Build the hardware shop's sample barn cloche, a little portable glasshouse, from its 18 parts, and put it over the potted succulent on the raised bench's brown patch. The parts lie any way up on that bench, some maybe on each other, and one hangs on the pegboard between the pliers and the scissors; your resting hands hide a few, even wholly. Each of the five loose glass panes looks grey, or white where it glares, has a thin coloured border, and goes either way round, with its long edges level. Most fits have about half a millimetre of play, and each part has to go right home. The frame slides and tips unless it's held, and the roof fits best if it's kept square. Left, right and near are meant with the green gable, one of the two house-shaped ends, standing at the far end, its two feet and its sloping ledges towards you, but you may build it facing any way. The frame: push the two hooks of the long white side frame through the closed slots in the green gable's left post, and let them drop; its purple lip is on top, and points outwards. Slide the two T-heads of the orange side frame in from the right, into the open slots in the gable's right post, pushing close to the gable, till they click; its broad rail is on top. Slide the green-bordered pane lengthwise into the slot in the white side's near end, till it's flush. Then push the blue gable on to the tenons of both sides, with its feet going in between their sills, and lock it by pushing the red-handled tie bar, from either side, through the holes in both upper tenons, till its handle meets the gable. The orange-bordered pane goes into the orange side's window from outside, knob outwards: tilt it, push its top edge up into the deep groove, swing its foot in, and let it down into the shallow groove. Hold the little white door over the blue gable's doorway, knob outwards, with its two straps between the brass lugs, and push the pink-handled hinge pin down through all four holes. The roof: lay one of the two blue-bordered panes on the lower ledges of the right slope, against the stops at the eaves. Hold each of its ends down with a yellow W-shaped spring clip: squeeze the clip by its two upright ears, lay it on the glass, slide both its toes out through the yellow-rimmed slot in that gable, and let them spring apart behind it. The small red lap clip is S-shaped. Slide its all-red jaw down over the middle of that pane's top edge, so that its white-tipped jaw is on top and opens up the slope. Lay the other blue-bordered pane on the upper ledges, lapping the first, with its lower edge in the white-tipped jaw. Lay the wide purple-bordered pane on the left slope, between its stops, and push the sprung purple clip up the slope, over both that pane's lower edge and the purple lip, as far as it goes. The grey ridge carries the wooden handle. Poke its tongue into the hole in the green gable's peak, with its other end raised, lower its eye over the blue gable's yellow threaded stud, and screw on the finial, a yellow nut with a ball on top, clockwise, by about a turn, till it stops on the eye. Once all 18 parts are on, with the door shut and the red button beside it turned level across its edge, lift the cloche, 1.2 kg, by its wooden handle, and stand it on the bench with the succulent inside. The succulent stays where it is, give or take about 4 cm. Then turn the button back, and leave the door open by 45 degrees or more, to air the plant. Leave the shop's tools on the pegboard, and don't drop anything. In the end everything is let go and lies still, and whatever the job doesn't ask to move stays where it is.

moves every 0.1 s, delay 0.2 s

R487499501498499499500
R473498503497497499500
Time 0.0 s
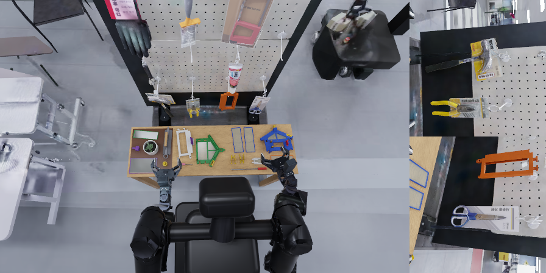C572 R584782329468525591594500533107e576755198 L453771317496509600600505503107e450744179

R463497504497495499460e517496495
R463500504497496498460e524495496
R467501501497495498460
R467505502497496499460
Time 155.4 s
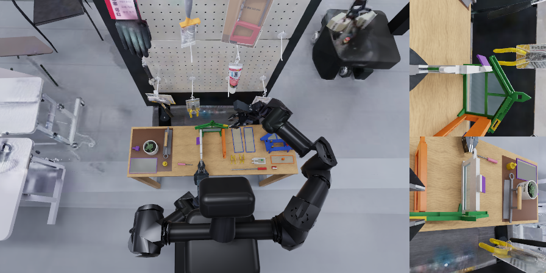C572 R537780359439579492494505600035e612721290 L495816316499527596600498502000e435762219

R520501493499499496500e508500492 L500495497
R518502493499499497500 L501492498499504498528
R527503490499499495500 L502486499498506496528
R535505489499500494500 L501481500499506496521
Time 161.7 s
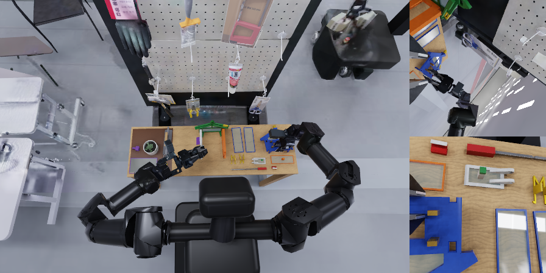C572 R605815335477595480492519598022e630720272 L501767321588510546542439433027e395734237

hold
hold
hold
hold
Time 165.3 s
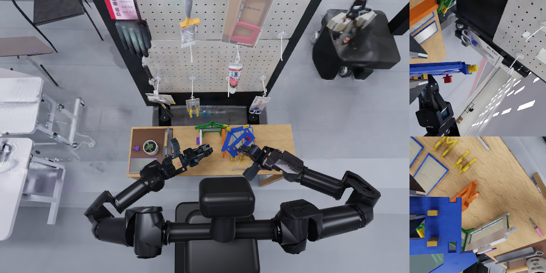C572 R545784326450574544438434541022e640712255 L509767323588510546542438433027e399739240

R491501497503497500490 L504501501
R493500498503497500490 L505501502
R492500498503497501490 L507500503
R491501498503497501490 L507499504
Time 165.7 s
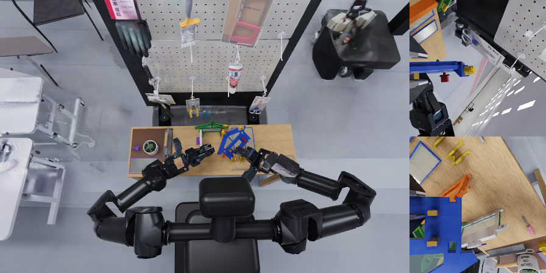C572 R542785325447572545436431535022e639714256 L510768324588510546542438433027e401741241

R492501498503497500490 L507500504
R492500497503497500490 L507500503
R493500498503497501490 L506500502
R496500499 L503500502
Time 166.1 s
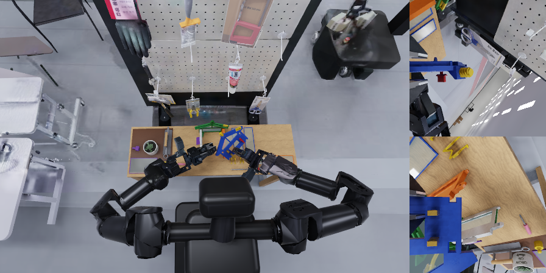C572 R539785324445570546436430530022e638716256 L513768325588510546542438433027e402742242

L502500501
hold
R499499499
R499499499
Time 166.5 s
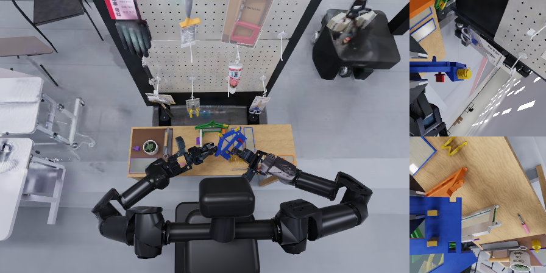C572 R538785324444569546436429528022e638716256 L514768325588510546542439433027e404743243

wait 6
L505501504499501499500
L509502508498502498500
L506501506
L504501504
L507501503
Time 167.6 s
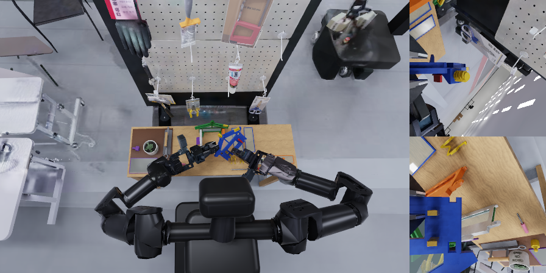C572 R538785324444569546436429528022e638716256 L516768328589509545540437433027e406745245

L505500502
L504500502
L505501503
L505500503
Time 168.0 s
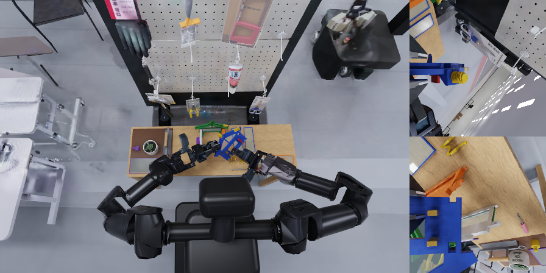C572 R538785324444569546436429528022e638716256 L518769329589509545540437434027e408746246

L505501503
L506501503
L506501502
L503500501
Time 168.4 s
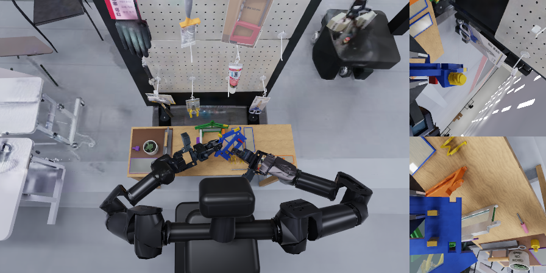C572 R538785324444569546436429528022e638716256 L520769330589509545540437434027e409747247

hold
L499500500500500500473
L500500500500500500473
L500500500500500500484
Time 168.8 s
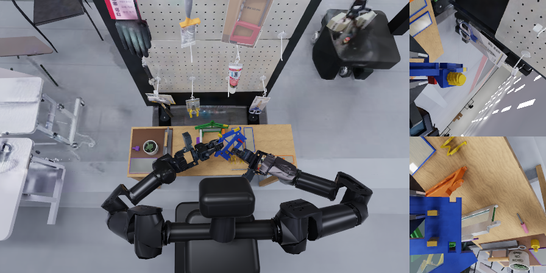C572 R538785324444569546436429528022e638716256 L521769330589509545540437434016e410748248

L500500500500500500484
L500500500500500500484
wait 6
R500500500500500500514
R500500500500500500513
R500500500500501500511
L500498501
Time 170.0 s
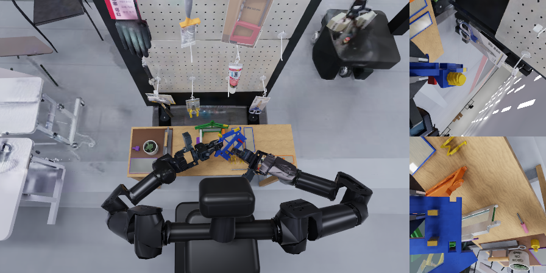C572 R538785324444568546436428528031e638716256 L521770330589510545540437434016e410748248

L500498501
L500498501
L500498501
hold
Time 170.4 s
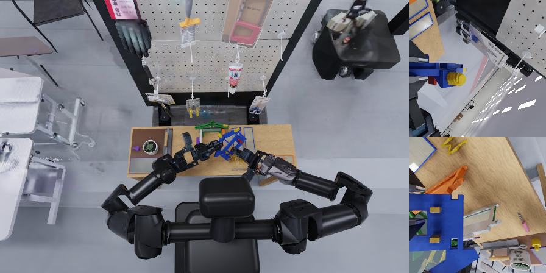C572 R538785324444568547436428528034e639715256 L521769330589509545540437434016e410748248

hold
R504496496
R507491493
R509489493
R509488494
R506492496
R502497499
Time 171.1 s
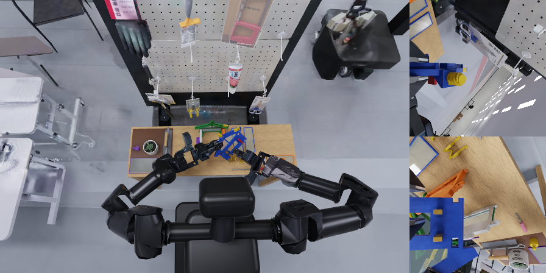C572 R541782321444569547436429528034e640712254 L521769330589509545540437434016e410748248

hold
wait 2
L497486497
L495473494501500500490
R502497499 L493467492502501501490
